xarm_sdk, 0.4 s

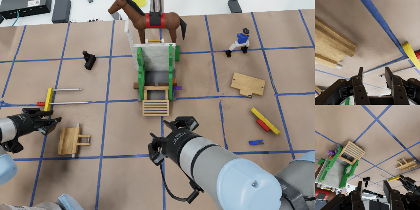R 332 -4 269, 53 41 -75, -67 74 -7, 43. L 469 424 57, 51 -36 -78, 63 78 5, 43. Camera 175 -20 791, 40 4 -91, -2 -100 -5
right.set_servo_cartesian([331.9, -3.6, 268.9, -174.8, 41.5, -134.6])
right.set_gripper_position(421)
left.set_servo_cartesian([468.5, 423.8, 56.7, 176.3, 38.7, 138.7])
left.set_gripper_position(420)

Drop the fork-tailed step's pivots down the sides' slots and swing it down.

right.set_servo_cartesian([331.9, -3.5, 269.1, -174.8, 41.4, -134.6])
right.set_gripper_position(426)
left.set_servo_cartesian([448.1, 403.6, 58.7, 176.4, 36.4, 127.2])
left.set_gripper_position(422)
